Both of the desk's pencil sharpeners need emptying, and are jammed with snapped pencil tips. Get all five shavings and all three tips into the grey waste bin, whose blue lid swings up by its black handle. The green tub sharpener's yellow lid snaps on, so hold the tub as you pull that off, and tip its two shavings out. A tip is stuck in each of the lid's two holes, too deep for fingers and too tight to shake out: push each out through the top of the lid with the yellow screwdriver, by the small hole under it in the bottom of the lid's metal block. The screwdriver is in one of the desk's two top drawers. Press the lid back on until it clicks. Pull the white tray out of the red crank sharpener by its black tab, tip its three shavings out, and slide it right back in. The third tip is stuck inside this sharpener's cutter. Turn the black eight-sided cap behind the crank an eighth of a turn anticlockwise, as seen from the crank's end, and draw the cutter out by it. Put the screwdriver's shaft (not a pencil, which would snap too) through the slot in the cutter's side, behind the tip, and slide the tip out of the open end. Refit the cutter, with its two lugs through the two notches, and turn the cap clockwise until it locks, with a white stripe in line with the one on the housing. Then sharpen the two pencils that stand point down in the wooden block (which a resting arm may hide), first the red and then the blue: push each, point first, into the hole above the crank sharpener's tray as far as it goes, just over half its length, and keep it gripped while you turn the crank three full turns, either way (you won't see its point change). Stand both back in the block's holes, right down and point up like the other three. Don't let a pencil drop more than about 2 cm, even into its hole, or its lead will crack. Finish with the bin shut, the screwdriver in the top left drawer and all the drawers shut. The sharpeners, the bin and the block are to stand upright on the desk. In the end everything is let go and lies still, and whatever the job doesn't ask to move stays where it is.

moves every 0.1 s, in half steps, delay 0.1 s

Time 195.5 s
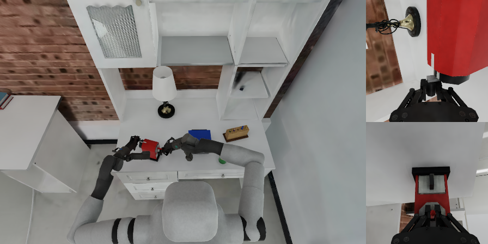C556 R470778387439577518471499404007e583718343 L434769402526550583485586452015e391751273

L495504478
L495504478
L495508480
L495512482
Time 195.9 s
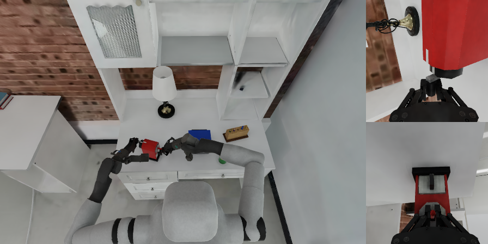C556 R470778387439577518471499404007e583718343 L433769399526550583486587452015e391750269

L495516480
L495516480
L495520484
L495522488
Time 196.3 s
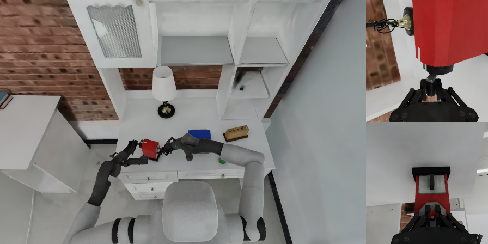C556 R470778387439577518471499404007e583718343 L432770396526550583486587452015e390749265

L495526488
L495528486
L498532490
L500528494
